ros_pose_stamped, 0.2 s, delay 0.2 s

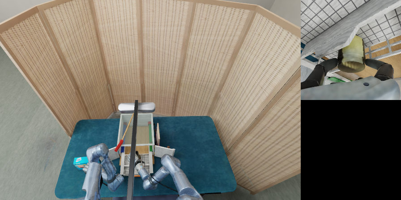R 389 57 81, 46 -34 -82, 56 83 -3, 50, tips 7 96 123, -1 136 144, -13 85 74, -31 81 76, -47 82 64. L 282 341 152, 21 1 -98, 48 87 11, 90, tips -13 70 135, -3 149 149, 13 71 73, 29 75 69, 47 77 66. Camera -111 -37 1283, 69 -1 -73, 0 -100 1
right_pose: {position: {x: 0.3889, y: 0.0566, z: 0.0805}, orientation: {x: 0.276, y: 0.913, z: -0.104, w: 0.281}}
right_gripper: {position: 0.0497}
right_thumb: {thumb_x: 0.0072, thumb_y: 0.0958, thumb_z: 0.1227}
right_index: {index_x: -0.0007, index_y: 0.1358, index_z: 0.1444}
right_middle: {middle_x: -0.0128, middle_y: 0.0852, middle_z: 0.0744}
right_ring: {ring_x: -0.0314, ring_y: 0.0813, ring_z: 0.0761}
right_little: {little_x: -0.0474, little_y: 0.0817, little_z: 0.0642}
left_pose: {position: {x: 0.2821, y: 0.3411, z: 0.1522}, orientation: {x: 0.255, y: 0.961, z: 0.032, w: 0.100}}
left_gripper: {position: 0.0902}
left_thumb: {thumb_x: -0.0134, thumb_y: 0.0696, thumb_z: 0.1352}
left_index: {index_x: -0.0027, index_y: 0.1487, index_z: 0.1487}
left_middle: {middle_x: 0.0134, middle_y: 0.0708, middle_z: 0.0735}
left_ring: {ring_x: 0.0295, ring_y: 0.0751, ring_z: 0.0689}
left_little: {little_x: 0.0473, little_y: 0.0766, little_z: 0.0660}

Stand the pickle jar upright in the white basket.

right_pose: {position: {x: 0.3883, y: 0.0576, z: 0.0798}, orientation: {x: 0.272, y: 0.914, z: -0.102, w: 0.282}}
right_gripper: {position: 0.0606}
right_thumb: {thumb_x: 0.0072, thumb_y: 0.0955, thumb_z: 0.1231}
right_index: {index_x: -0.0007, index_y: 0.1357, index_z: 0.1443}
left_pose: {position: {x: 0.2820, y: 0.3411, z: 0.1522}, orientation: {x: 0.256, y: 0.961, z: 0.032, w: 0.100}}
left_gripper: {position: 0.0944}
left_thumb: {thumb_x: -0.0134, thumb_y: 0.0701, thumb_z: 0.1349}
left_index: {index_x: -0.0025, index_y: 0.1479, index_z: 0.1488}
left_little: {little_x: 0.0474, little_y: 0.0766, little_z: 0.0662}
